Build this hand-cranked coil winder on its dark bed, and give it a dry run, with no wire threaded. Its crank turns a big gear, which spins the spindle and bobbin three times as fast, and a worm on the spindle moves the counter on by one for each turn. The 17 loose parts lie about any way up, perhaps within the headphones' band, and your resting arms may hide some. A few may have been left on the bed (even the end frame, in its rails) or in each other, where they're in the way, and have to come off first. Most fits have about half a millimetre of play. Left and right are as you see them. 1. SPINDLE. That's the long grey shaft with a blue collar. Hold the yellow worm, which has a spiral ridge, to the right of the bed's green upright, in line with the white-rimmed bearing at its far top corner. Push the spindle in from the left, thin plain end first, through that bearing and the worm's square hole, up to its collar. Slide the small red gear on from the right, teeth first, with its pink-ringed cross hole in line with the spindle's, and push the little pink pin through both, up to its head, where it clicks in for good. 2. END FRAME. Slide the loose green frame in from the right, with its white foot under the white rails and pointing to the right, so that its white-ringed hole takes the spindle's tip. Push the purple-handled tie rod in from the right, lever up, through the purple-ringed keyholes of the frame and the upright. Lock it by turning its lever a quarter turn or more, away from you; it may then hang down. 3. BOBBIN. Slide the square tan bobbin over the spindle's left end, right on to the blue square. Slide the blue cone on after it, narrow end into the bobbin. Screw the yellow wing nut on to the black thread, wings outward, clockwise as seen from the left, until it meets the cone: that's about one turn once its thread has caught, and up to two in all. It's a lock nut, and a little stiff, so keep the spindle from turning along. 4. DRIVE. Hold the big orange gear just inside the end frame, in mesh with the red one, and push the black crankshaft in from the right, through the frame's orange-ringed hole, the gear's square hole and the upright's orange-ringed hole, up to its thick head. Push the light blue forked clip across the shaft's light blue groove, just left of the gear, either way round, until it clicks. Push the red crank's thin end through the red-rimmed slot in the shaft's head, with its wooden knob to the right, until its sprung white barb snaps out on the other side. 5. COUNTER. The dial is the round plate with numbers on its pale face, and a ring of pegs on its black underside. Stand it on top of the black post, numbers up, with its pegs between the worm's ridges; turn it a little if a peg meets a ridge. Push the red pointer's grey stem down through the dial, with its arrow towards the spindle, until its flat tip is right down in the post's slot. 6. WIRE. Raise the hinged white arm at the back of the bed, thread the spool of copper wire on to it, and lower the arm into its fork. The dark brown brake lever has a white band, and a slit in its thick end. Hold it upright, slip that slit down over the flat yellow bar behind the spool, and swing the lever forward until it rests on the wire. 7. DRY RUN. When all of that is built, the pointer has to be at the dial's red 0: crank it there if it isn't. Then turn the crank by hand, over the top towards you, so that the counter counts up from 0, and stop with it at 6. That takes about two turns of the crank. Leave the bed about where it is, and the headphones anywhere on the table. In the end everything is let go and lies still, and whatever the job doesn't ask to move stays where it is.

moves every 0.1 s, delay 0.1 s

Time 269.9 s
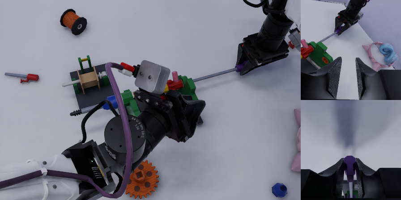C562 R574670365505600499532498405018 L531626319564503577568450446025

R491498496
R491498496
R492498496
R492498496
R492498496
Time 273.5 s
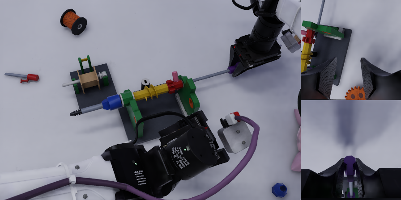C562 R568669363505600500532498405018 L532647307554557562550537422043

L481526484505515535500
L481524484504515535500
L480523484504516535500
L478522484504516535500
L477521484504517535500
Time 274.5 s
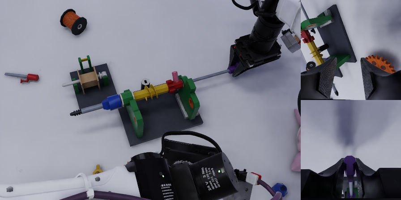C562 R568669363505600500532498405018 L524650298534578552490558419043

L476511486503519535500
L475510486503519535500
L474509486502520535500
L473508486502520535500
L473507487502520535500
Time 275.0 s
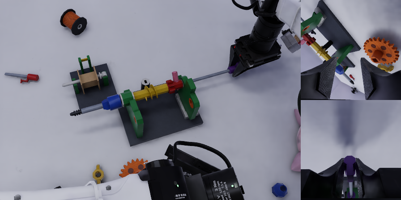C562 R568669363505600500532498405018 L519649294521585549458553426043

L473507488502521535500
L473507488501521535500
L474506488501521535500
L475506489500521535500
L475507489500522535500
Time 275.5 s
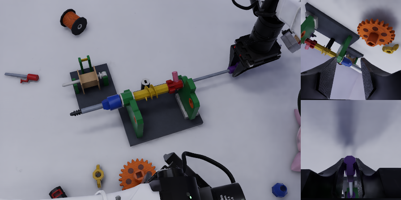C562 R568669363505600500532498405018 L515647290507588546431538438043

L474514489500522536500
L474520489500522535500
L479519492500516529500
L481520494500512524500
L481521497501509521500
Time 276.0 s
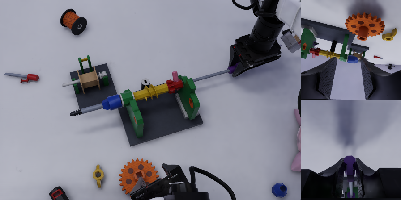C562 R568669363505600500532498405018 L512650287495589545413519454043

L481522497501508519500
L481523496501507518500
L481524496501507517500
L483523496501507516500
L484523496501506515500
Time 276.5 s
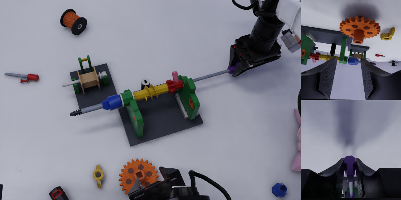C562 R568669363505600500532498405018 L511653286491589545410512458043

L485521497501506515500
L485519497501505514500
L485516497502505514500
L484515497502504513500
L484514497502504513500
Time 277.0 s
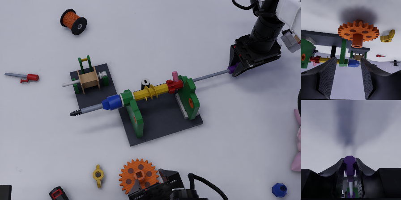C562 R568669363505600500532498405018 L511655286490589545409510460043

L484514497501504513500
L486512497501503512500
L489506499501502509500
L492500500500501505500
L494498500
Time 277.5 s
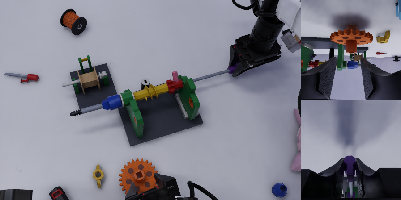C562 R568669363505600500532498405018 L508659286483587547407502463043

L497498500
L498498500
L500498500
L500498500
L501498500
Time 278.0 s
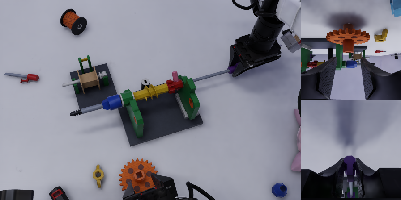C562 R568669363505600500532498405018 L506659285481586547407499464043

L501498500
L501498500
L501498500
hold
L501498500
L501498500
L501498500
L501498499
L501499499
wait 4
R497500499
R495500498
R494500498
R491500496
R489500495
R488500495
R487500495
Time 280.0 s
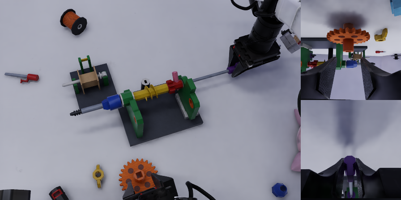C562 R568669362505600500532498405018 L506659285482587546407500464043

R487501495
R488501495
R487501495
R487500495
R487500495
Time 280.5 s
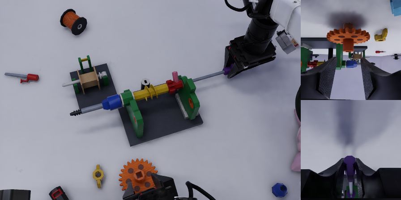C562 R565669361506600500532498405018 L506659285482587546407500464043

R487500495
R486500494
R488500495
R487500495
R486500495
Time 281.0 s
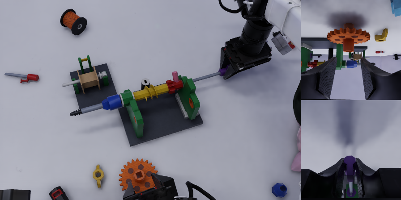C562 R562669360506600500532498405018 L507659285482587546407500464043

R487500495
R486500494
R486500494
R488500495
R487500495
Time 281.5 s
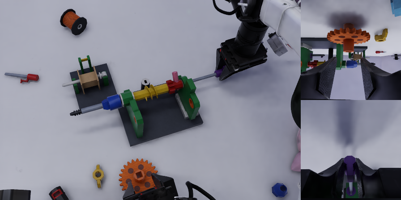C562 R559669359506600500532498405018 L507659285482587546407500464043

R486500495
R487500494
R486500494
R486500494
R487500495
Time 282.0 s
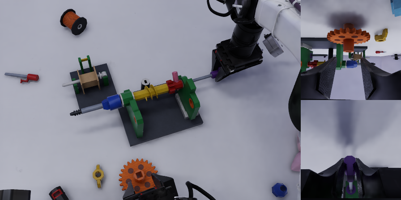C562 R556669358506600500532498405018 L507659285482587546407500464043

R486500494
R486500494
R487500494
R486500494
R486500494
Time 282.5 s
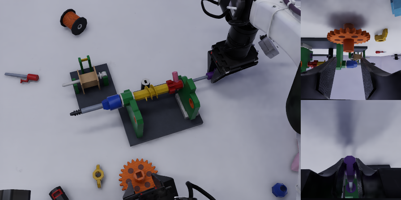C562 R553669357506600500532498405018 L507659285482587546407500464043

R487500495
R487499495
R486499494
R487499494
R486499494
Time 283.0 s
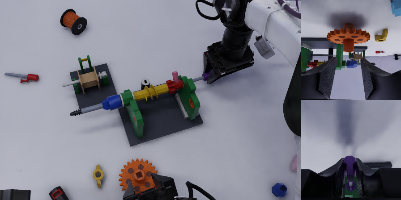C562 R550669357506600500533498406018 L507659285482587546407500464043

R486499494
R487499495
R489499495
R491499496
R493499497
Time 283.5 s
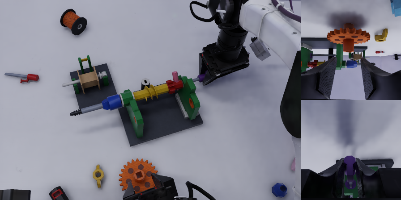C562 R548669356506600500533498406018 L507659285482587546407500464043

R494499497
R494499497
R494499497
R494499497
R495499498
R496499499
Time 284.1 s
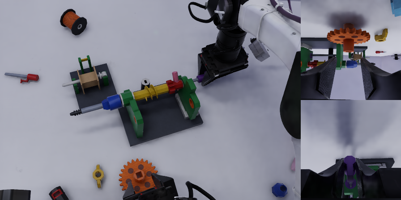C562 R547669355506600500532498405018 L507659285482587546407500464043

R498499500
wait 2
R497499500
R496499499
R494499499
R493500499500499502490
R492500498
R491500498
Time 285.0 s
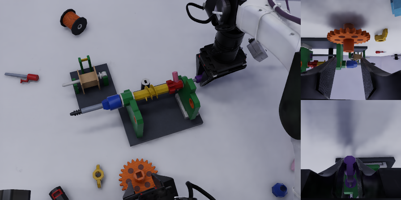C562 R546669355506600500532498405018 L507659285482587546407500464043

R491500497
R491500497500500502490
R491500497
R490500496
R493499497
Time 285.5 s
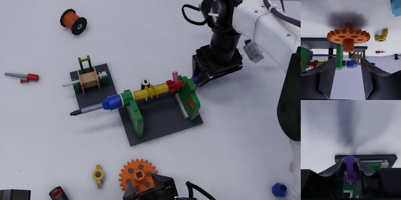C562 R543669354505600500533498405018 L507659285482587546407500464043

R492499497
R490499497
R490499497
R489499496
R490499497
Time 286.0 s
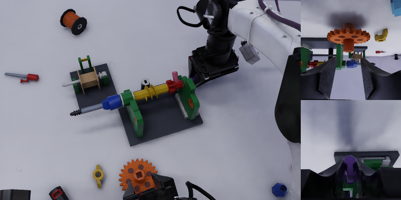C562 R541669353505600500532498405018 L507659285482587546407500464043

R491499497
R491499497
R491499497
R491499497
R492499497
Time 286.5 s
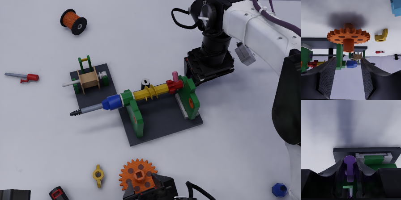C562 R538669352505600500532498405018 L507659285482587546407500464043

R494499498
R496499499
R497499499
R497499499
R497499499
R497499499
R497499499
R498499499
R498499500500499501514
R498499500500499501514
R498500499500499501513
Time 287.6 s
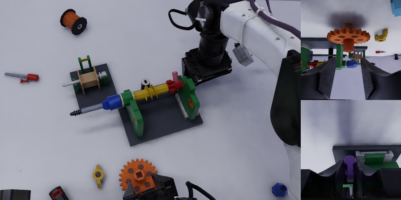C562 R536669352504600500532499405023 L507659285482587546407500464043

R500502500
R501506499
R501507498
R501507498
R501507499
R501507499
R501507499
R501506499
R501506499
R501506499
R501506499
R501506499
R501505499
R501505499
R501504499
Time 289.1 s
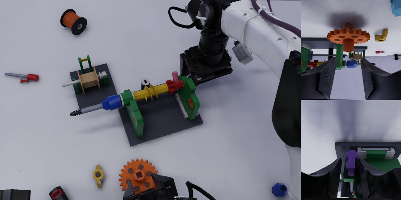C562 R536667352503600502533501406030 L507659285482587546407500464043

R502501500
R503498500
R503495500499501501500
R504492501
R504491501
R505488501
R506486502499501502500
R507483503
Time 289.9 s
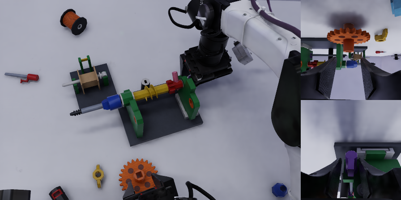C562 R536668352503600501533500406030 L507659285482587546407500464043

R507481504
R508483504500501502500
R508484507
R508486509
R508485512501502502500
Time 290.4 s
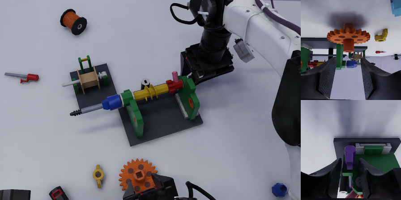C562 R535665352501600499534499406030 L507659285482587546407500464043

R509486512502502501500
R508488514502502501500
R507489515502502500500
R507491518503502500500
R508492517503503500500
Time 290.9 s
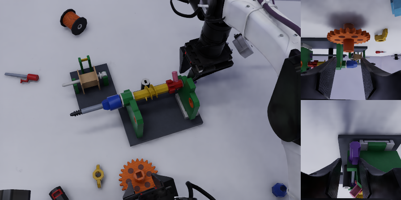C562 R534663354499600498535499406030 L507659285482587546407500464043

R512493513502503498500
R513493514502503497500
R512493516503503497500
R512494517503503497500
R513495516503503497500
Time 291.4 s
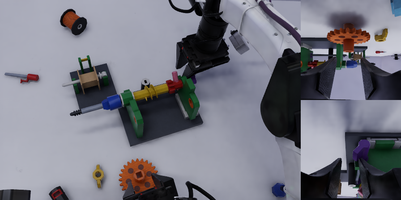C562 R532663357497600498535499406030 L507659285482587546407500464043

R513497515503503497500
R513498515503503497500
R513499515503503497500
R514500514503503497500
R515502512503503497500
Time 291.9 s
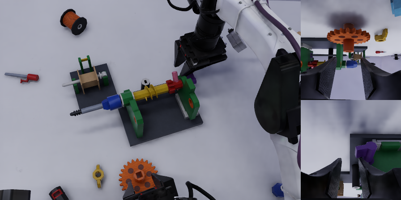C562 R531664359497600498535499406030 L507659285482587546407500464043

R515501511503503497500
R515499511503503497500
R515499510503503497500
R516499509503503496500
R516499510503503496500
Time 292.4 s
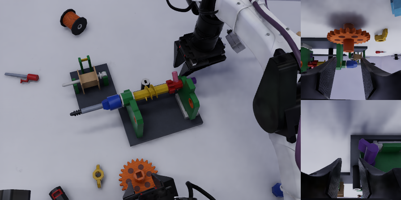C562 R531665359497600498535499406030 L507659285482587546407500464043

R516499509503503496500
R514499508503502497500
R512499507502502497500
R511498507502502497500
R508498504502501498500
R504498502
R500498501
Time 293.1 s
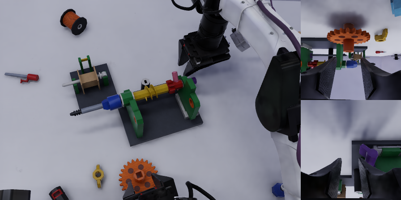C562 R534665361499600499533499406030 L507659285482587546407500464043

R499498500
R499498499
R499498499
R499498499
R499498498
R499498499
R499497499
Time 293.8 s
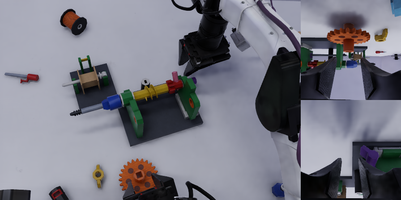C562 R535666361499600499533500406030 L507659285482587546407500464043

R499495500
R499495500
R499495500
R499496500
R499496500
R499496500
R499498500
hold
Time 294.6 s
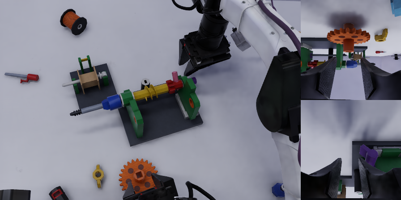C562 R535665361499600500533500406030 L507659285482587546407500464043

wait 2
R505493502 L500499500
R512485504 L500498500501501500500
R511485504 L500498500
R516482505504501502500 L500498500
R518487502506501503500 L500498500
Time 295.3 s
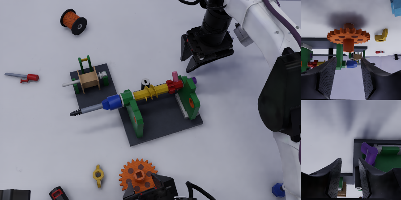C562 R536662362498600502534502406030 L507659285482587546407500464043

R518487501508500504500 L500498500
R514484507511500505500 L500498500
R510487512512500505500 L500498500
R507493511510500504500 L500498500
R506497509508500504500
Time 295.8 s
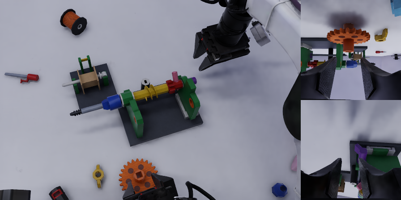C562 R543656361496600509533510406030 L507659285482587547407500464043

R506497509507500504500
R507495509508500504500
R507494509507500504500
R504495508506500504500
R501496509504500503500
